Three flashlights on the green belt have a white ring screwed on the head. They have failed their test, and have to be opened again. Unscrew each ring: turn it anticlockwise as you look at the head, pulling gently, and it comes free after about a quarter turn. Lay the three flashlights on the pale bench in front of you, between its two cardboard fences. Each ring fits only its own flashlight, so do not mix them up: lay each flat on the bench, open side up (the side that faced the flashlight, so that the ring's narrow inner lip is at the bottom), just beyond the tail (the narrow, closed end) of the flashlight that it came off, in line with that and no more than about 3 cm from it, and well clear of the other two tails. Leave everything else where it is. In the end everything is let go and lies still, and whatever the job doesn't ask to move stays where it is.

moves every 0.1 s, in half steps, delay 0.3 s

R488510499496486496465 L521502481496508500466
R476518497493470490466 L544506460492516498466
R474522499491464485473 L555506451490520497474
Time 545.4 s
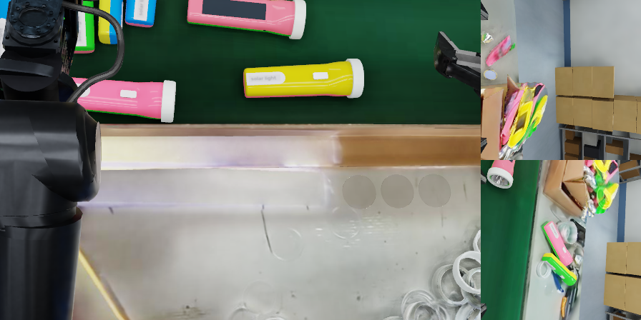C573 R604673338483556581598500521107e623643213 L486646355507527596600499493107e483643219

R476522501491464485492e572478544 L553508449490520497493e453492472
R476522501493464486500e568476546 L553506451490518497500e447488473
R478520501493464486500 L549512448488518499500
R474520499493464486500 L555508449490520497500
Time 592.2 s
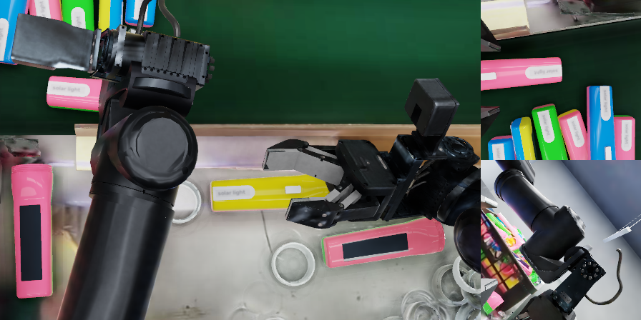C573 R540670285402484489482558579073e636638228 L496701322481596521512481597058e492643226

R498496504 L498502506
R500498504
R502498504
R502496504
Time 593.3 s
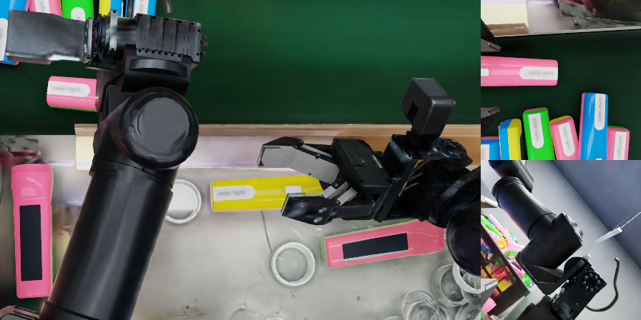C573 R538668286402479492481560578073e635639228 L494702323481597516504485599058e490642231

L468550504482502501500
L454560508478502501500
L468536508488500501500e468482542
L476534503488500501500e472480543
L480550499482504503500
L484544499484502503500
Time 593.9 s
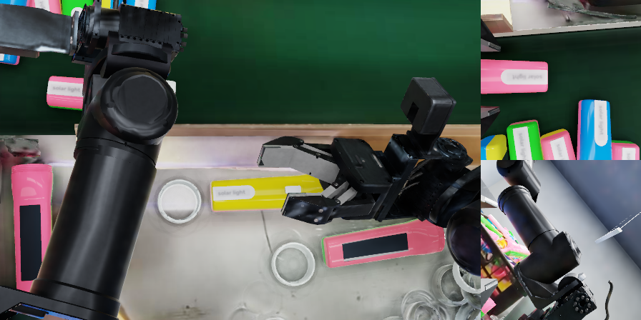C573 R538668286402479492481560578073e635639228 L490711323482598505505496600058e489640238

L492528502492500502500
L500514502498502500460
L500506500498500498460e490494507
L502500502500500498460e488496505
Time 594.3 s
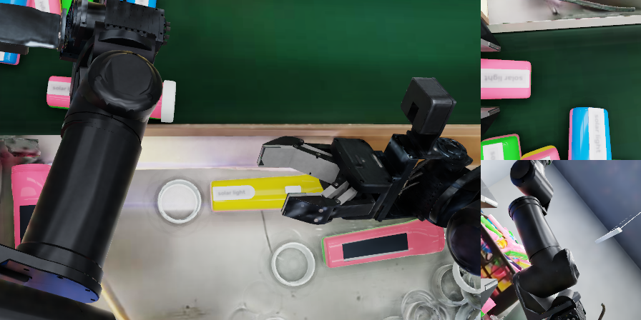C573 R538668286402479492481560578073e635639228 L486720323480598495505506600058e487636245

L496498502500502502460
L496500500500500502460
L496500500500500500460
L498472500
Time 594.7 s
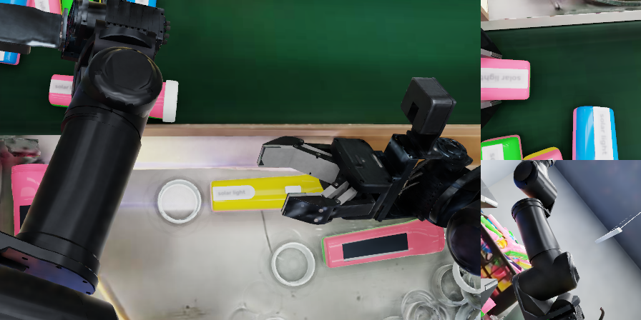C573 R538668286402479492481560578073e635639228 L487721323481598494506507600042e486635247

L498444500
L505436512510512493490
L511442519519522487490
L511450513521526485490e434500460
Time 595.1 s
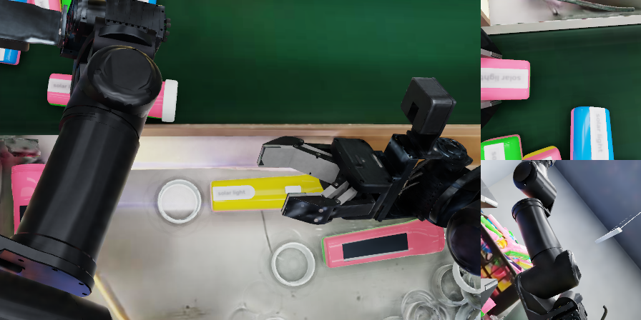C573 R538668286402479492481560578073e635639228 L486717323481598493506508600042e484636246

L516452509521528483490e432494464
L516454505521530485490
L520456503521530485490
L518460499521528485490
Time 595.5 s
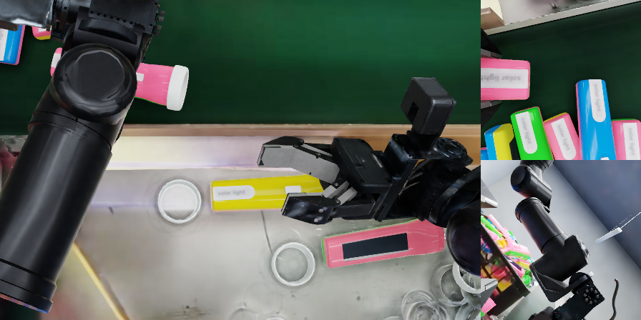C573 R538668286403479492481560578073e635639228 L489705327491599508520494598042e475636240

L520460497519528485490
L522464493519528485490
L522464495519528485490
L523466489519530485490e455480478
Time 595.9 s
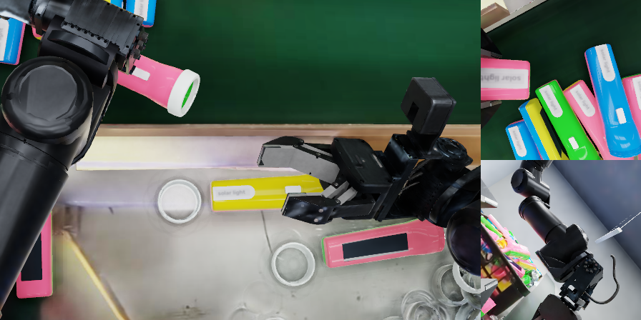C573 R538668286403479492481560578073e635639228 L493696328505597524539476589042e465635233

L525466489519530485490e457480480
L525470485519530485490
L529472483519528485490
L525474483517528485490
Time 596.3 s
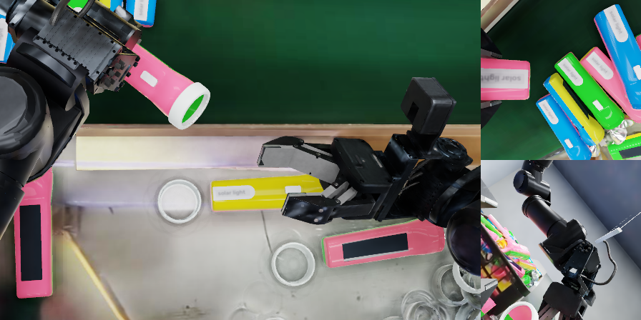C573 R538668286403479492481560578073e635639228 L498689327522591535552459575042e458632229

L529474481517530485490
L525474483519528485490
L527476481519528485490
L527480479517528487490
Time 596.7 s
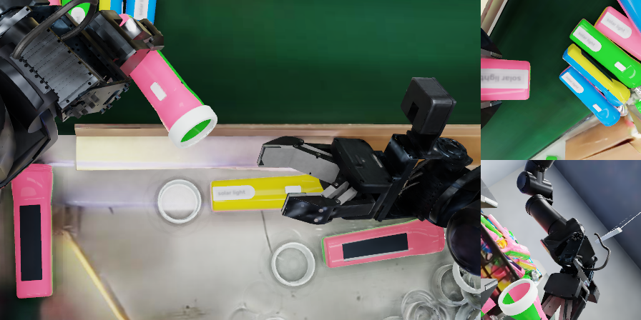C573 R538668286403479492481560578073e635639228 L504682325540582540561443555042e451629226

L527480479517528487490
L529478479519530487490
L529476479519530487490
L531476480517528485490
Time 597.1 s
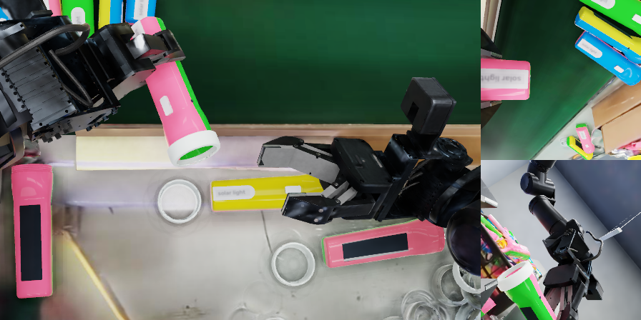C573 R538668286403479492481560578073e635639228 L511677321557571541563430533042e447626225

L531478480517528485490
L531478478519530485490
L531478478519530485490
L531476480519528487490
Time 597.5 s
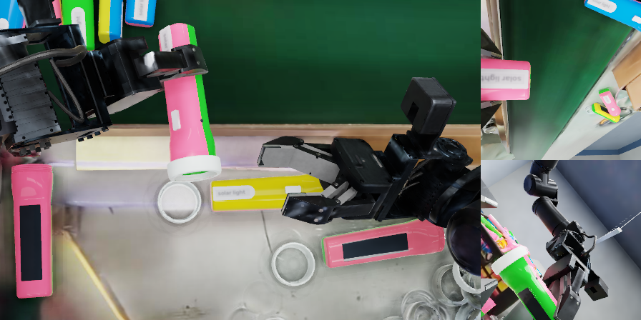C573 R538668286403479492481560578073e635639228 L517672317573558536559420509042e446624227

L533476480517528487490
L535474478519530485490
L535474478519530485490
L537474476519530485490
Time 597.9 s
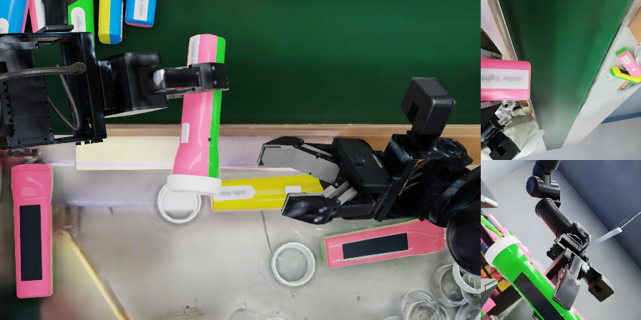C573 R538668286403479492481560578073e635639228 L523668312585546527550415486042e446623230

L539472478519530483490
L537472480519530483490
L537472480519530485490
L535472480519530485490
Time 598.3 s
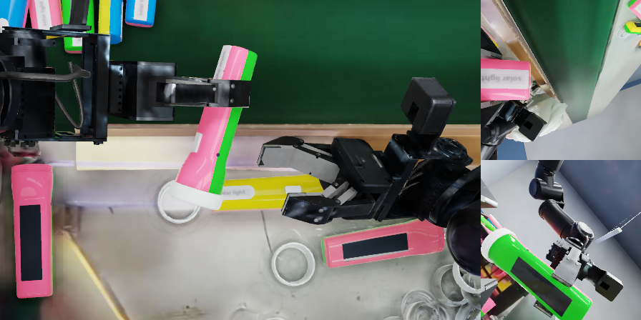C573 R538668286403479492481560578073e635639228 L529663308593533513536413465042e446622234

L535470480519530483490
L535470482519530483490
L533470484519528483490
L533468486519528483490
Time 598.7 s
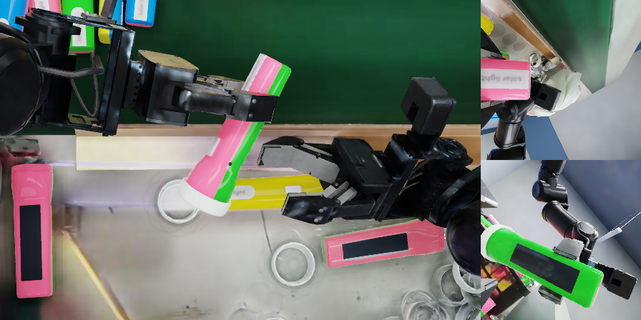C573 R538668286403479492481560578073e635639228 L536658303598522496516417447042e448621238

L531470486519530485490
L520480493511518491490
L508492498504506496490
hold
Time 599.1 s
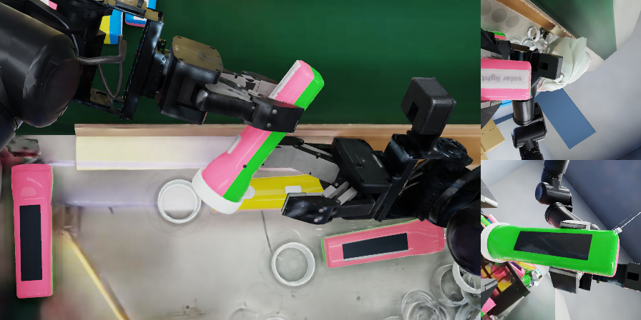C573 R538668286403479492481560578073e635639228 L541652300597512478495424435042e451621243

hold
hold
hold
hold
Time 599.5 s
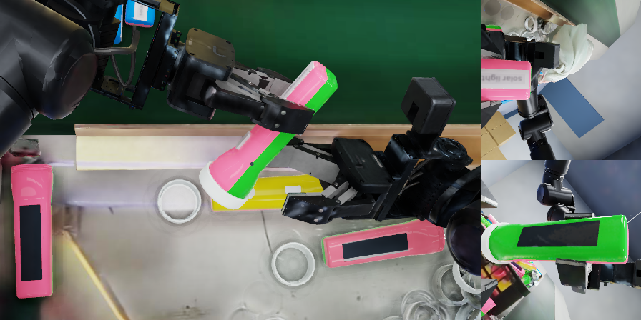C573 R538668286403479492481560578073e634639228 L543650300596510473489427433042e452621246

hold
R470494496502500498500
R446490495504500496500
R440484491
R452488492
R460492494
R466494494
R478496495
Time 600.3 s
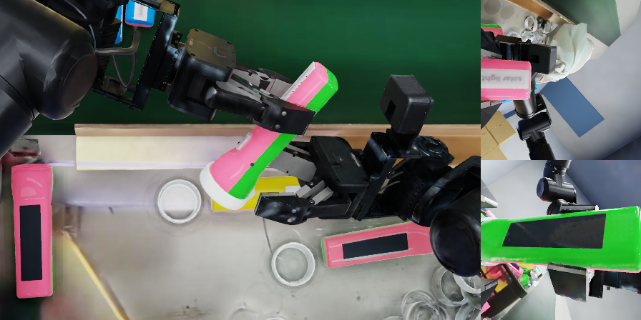C573 R530667285402481492482559579073e631640228 L543650299596510473489427433042e452620246

R490498495500498500460
R496500498500498498460
R496500498500498498460
R496500498500500500460
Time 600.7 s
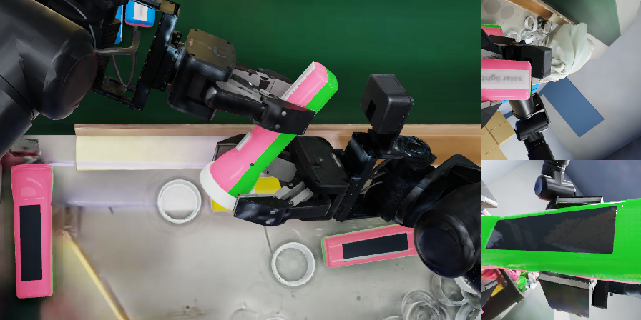C573 R525666285402481491482558579068e629641229 L543650299596510473489427433042e452620246

R498500498500500500460
R498500498500500500460
R498502500493510490490 L502500500507490510490
R498504502485520481490 L502502502515478519490
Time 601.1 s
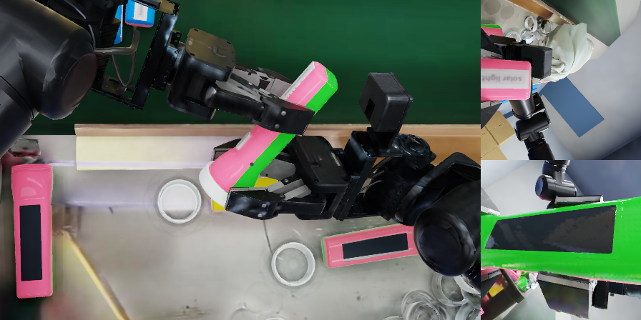C573 R525666285402481491482558579055e629641229 L543650300596510473489427433042e452620246

R500502496481522479490 L502496498519476521490
R502506494479524479490 L500496496519478521490
R504506496481524479490 L502494496519478521490
R504506494481522477490 L502494494519478519490
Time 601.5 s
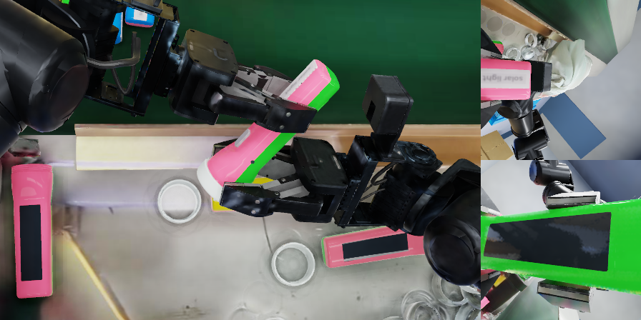C573 R524666286401490502495565576055e632640225 L543651301597521485503431427042e448620242

R504508496479522477490 L502494494519478519490
R504508496479524479490 L502494494519478519490
R504508496481524479490 L502492494519478519490
R504508496481524477490 L504492494517478519490
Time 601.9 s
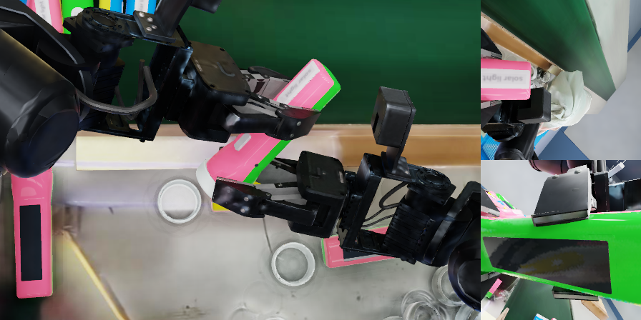C573 R524666286402508519518574565055e635640217 L543652301592538506528445421042e443618235

R504506500479524477490 L504492494517478521490
R504500502481524479490 L505496490517478521490
R502500500491516489490 L506494492509490511490e511516485
R498502498 L510494493e512514495
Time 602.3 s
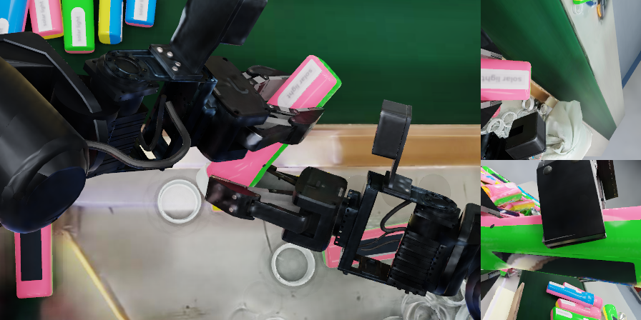C573 R524669286410528533542577549055e634640211 L543651302582550528550462422042e441618229

R496506498 L512490501
R494508494 L510490503
R492508492 L508488508
R496508494e508498504 L504492508
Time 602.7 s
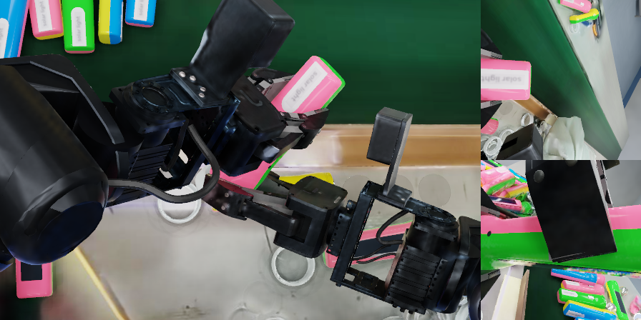C573 R524669286415536539551576540055e631640207 L543650302576554536557470424041e443620227

Re508498506 L500496506
L500500502
hold
hold
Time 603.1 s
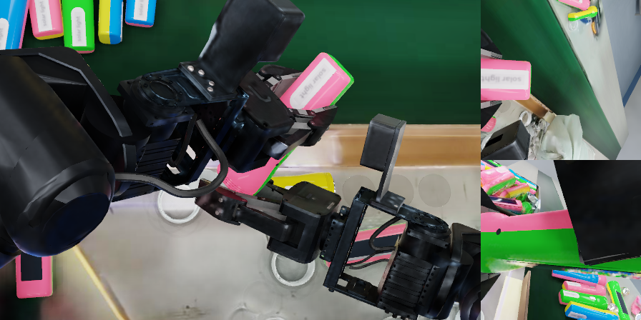C573 R523670285415536539551576540055e631640206 L545649303577553536557470424041e444621229

R507516476508490496490 L486510495504510508490
R511532450516482493490 L473522487507522518490
R510532454510486493490 L472518491505516516490
R510534452511484491490 L475524481505518516490
R515536449519478489490 L470538468507526522490
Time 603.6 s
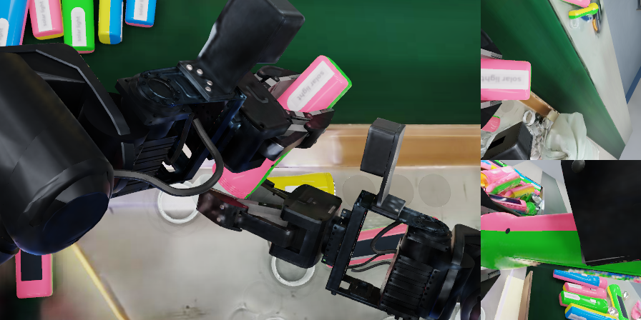C573 R524672282414535537550573546055e633639207 L543650302576556533554473420041e443620229

R517540443521476489490 L464550460507530524490
R519540449521478489490 L466552458507530524490
R512526467512486493490 L479534471503518514490
R512524471510486495490 L486532469503516512490
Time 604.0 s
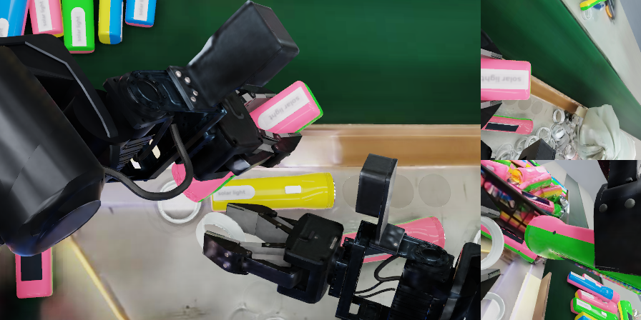C573 R526679273412537530548564561055e640637206 L537657297573565524543484411041e438614231

R512528471516482493490 L478544463507522518490
R511528475512484493490 L482540465503518514490
R509524476512484493490 L484540465503518514490
R511526477517482491490 L478550461505522518490
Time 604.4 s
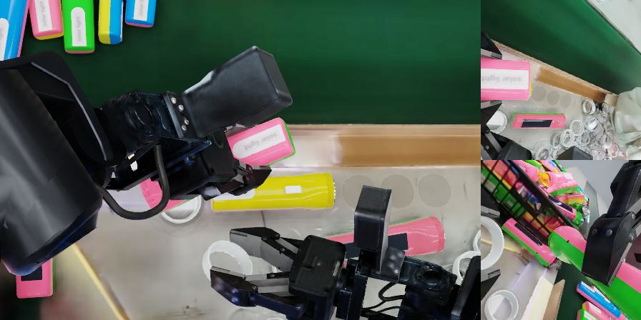C573 R529684265411539524543553573055e644635207 L532665291567573516531492405041e435610231

R511524479512486493490 L482544461503520514490
R511524481514486495490 L484544461503518514490
R511528479516482493490 L480552459505522518490
R511528481512484493490 L484546459503520514490
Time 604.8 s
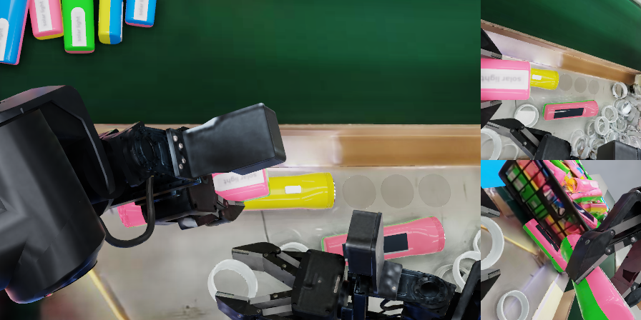C573 R531689260411542517536543583055e647633209 L528674284560580509518498402041e434608230

R509524484514484493490 L486546461503518514490
R509530482517482491490 L480556461505520518490
R507526484512486493490 L486550461503518514490
R507528486514486495490 L488550461503520514490
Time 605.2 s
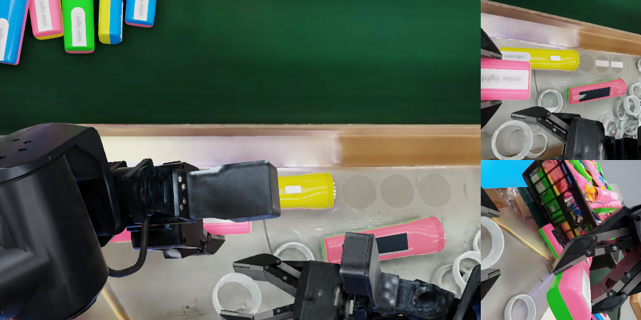C573 R533694256411544512528532590055e649633211 L525684277552585505504503400041e433608230

R507532486516482493490 L486556461505524518490
R507530488512484493490 L490548463501520514490
R504528492514484493490 L492548468501518514490
R502530492514484493490 L491548474505518516490
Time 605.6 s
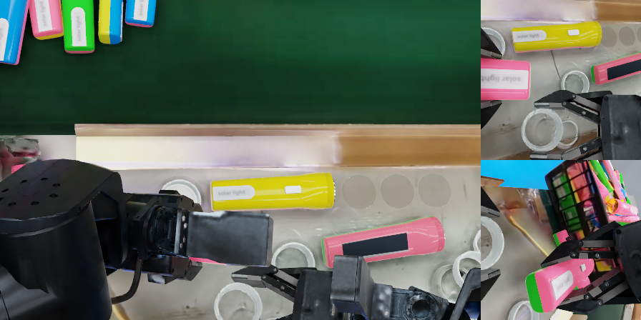C573 R534700253412548507519521596055e649633214 L521694270541591502489507401041e434609230

R500528492512486495490 L494546470503516514490
R498516496508492496490 L495530480502510508490
R498516498506494496490 L497524486502510508490
R498516498506492496490 L499524490502510508490
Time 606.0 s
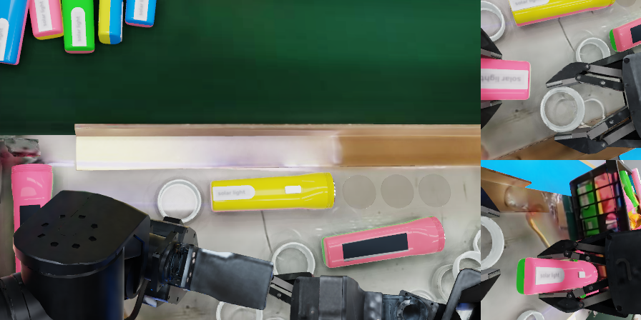C573 R535706251415552502509510599055e648633216 L519704264531595500475508403041e437612232

R498516498506492498490 L499524488502510506490
R496512500506494498490 L496520492502508506490e508512496
R498512498504494498490 L498516492502506506490e508512496
R496508498504494498490 L503514490502504504490
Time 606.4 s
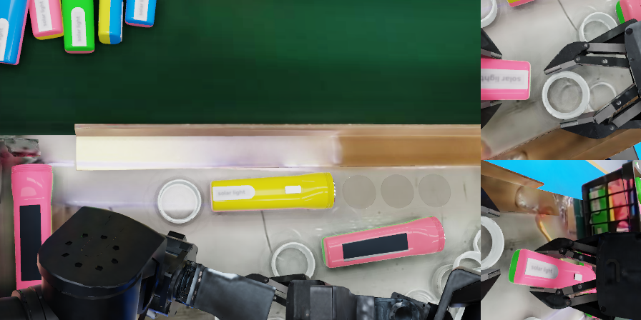C573 R535710250416554500504505600055e647634218 L518709262526597499468507406041e439614233

R498510500504496498490e492504496 L499516490500506504490
R496510500504496498490e490504495 L499516490500506504490
R498508498 L498512494502504504490
R498502498502498500514 L500504496500502502515
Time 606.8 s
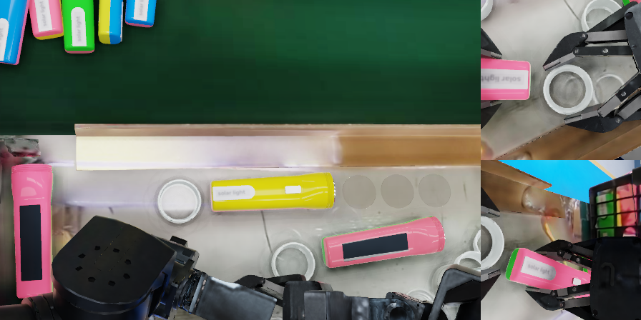C573 R535712250417555499499502600055e646635219 L518712260522597499464508407041e441616233

R498500498500498500512 L500502498500502500515
R500500500500500500510 L500500502500500500513
hold
hold
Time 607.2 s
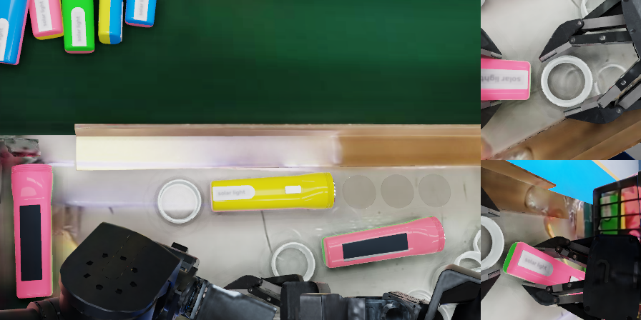C573 R535713250417556498498500600059e645635219 L518714259521598499461507408047e441617233

hold
hold
hold
hold
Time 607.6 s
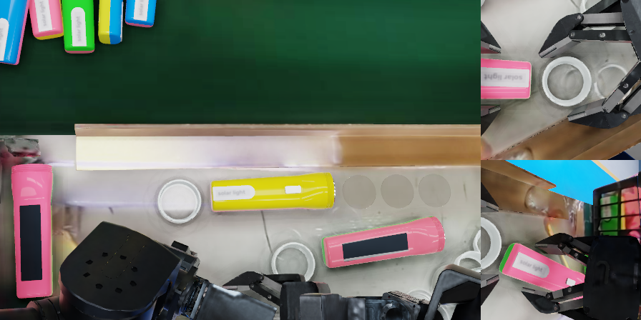C573 R535713250417556498498500600065e646635219 L518714259520598499461507408055e441616234

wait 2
R506466500 L496466500
R512432499 L494434500
R514406499 L492406504
R514400499 L490398503
R524394499 L480392505
R534394500 L470392504
R524440499 L478436507
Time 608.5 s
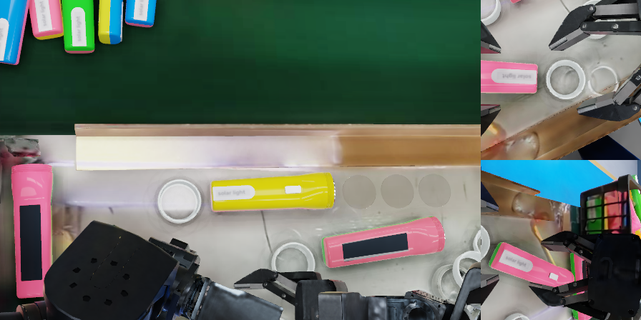C573 R537700250417556499498500600065e652631218 L516700259520598498461506408055e437611233

R510480499 L492478506
R504502496
hold
hold
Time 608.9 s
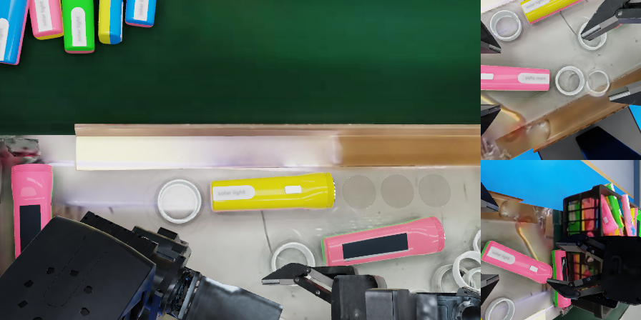C573 R541684251417556499498499600065e660625218 L512685259520598499461507408055e431603231

hold
hold
hold
hold
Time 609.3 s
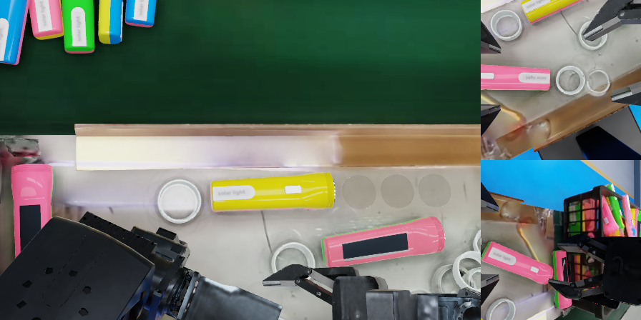C573 R541684250417556499498499600065e660624218 L512685259520598499462507408055e431603231

hold
hold
hold
hold
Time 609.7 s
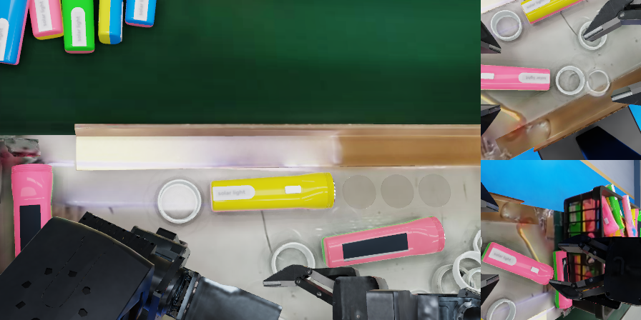C573 R541684250417556499498500600065e660624218 L512684259520598499461507408055e431602231

hold
hold
hold
hold
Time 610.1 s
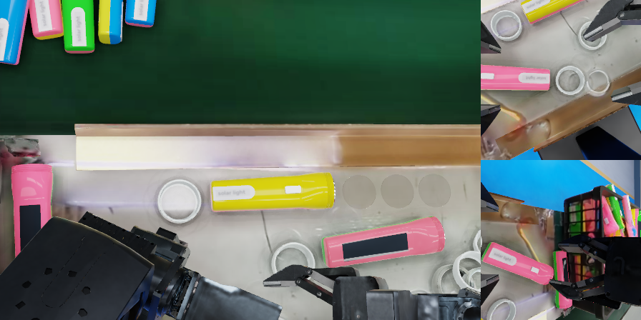C573 R541684250417556499498500600065e660624218 L512684259520598499461507408055e431602231

done
